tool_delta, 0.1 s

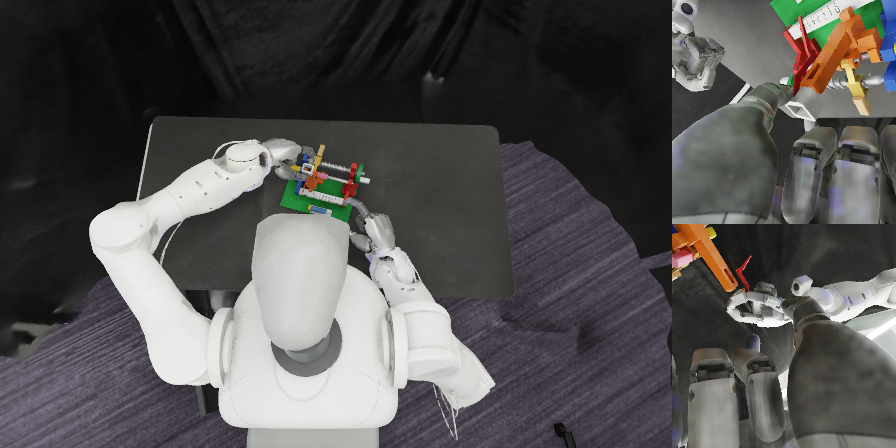R 34 1079 365, -85 20 48, -36 45 -82, 44, tips -43 -72 199, -39 -125 198, -17 -77 100, 3 -78 93, 23 -84 83. L -65 1066 493, 49 86 -14, 22 3 98, 25, tips -44 78 197, -43 114 198, -20 75 101, 1 77 96, 18 80 85. Camera 1240, 1 95 30, 100 -1 0

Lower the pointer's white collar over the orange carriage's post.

R500500500500500500502t500500500i500500500 L498502503501498497475t500500500i500501500r500500500l500500500
